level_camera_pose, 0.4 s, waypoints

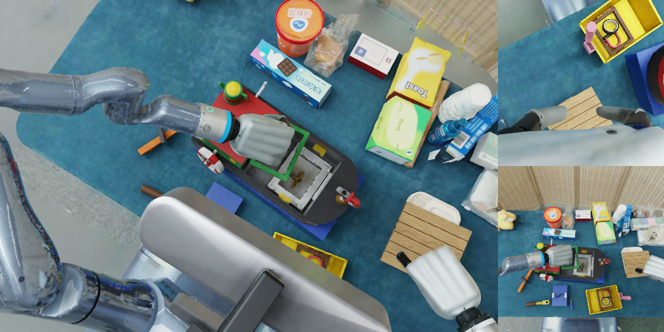R 311 844 -65, -14 99 -10, -56 0 83, 35, tips -15 100 119, -28 132 136, -31 81 85, -49 78 81, -63 79 64. L 30 862 201, -6 99 11, 89 10 -44, 8, tips 14 102 111, 35 115 131, 29 80 71, 47 78 67, 63 84 55. Camera 1083, 0 99 17, 100 0 0
R578711234486599490444500583035t500500500i500500500m500500500r500500500l500500500 L508715300494599511589510456008t500500500i500500500m500500500r500500500l500500500

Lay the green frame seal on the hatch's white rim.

R578711234486599490444500583042t500500499i500499500 L518725294495599512583511445000
